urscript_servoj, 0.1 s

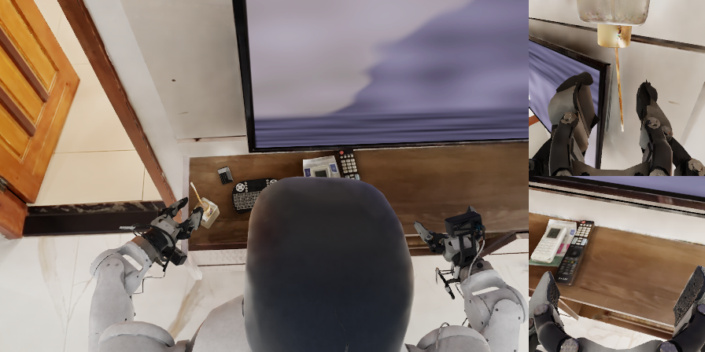R joints -118 -80 124 -125 -61 -35 21, 360 -352 197, 93 25 -25, 27 -96 3, 120. L joints 104 -69 -99 -101 -111 43 3, 400 244 126, 75 -61 -25, 61 79 -8, 41. Camera -15 34 1248, 41 2 -91, 1 -100 -2
servoj([-2.0673, -1.3893, 2.1625, -2.1848, -1.0729, -0.6187, 0.3715]) # right
rq_move(0) # right
servoj([1.8221, -1.2074, -1.7305, -1.7558, -1.9323, 0.7530, 0.0573]) # left
rq_move(167) # left

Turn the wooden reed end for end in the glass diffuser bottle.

servoj([1.7851, -1.1648, -1.6814, -1.7360, -1.9980, 0.7171, 0.1100]) # left
rq_move(175) # left
